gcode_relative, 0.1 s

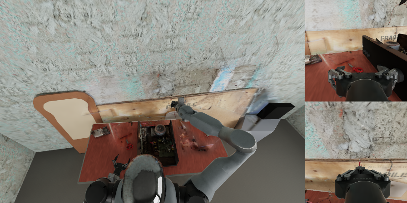R 697 -174 375, 81 19 -55, 22 -98 0, 1. L 289 214 124, 94 -15 -31, -16 -99 1, 102. Camera -71 -22 1244, 66 2 -75, 5 -100 1

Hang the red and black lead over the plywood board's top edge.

T1 G91 G1 X12.3 Y5.5 Z4.3 A0.2 B-0.4 C-0.5 S0.0
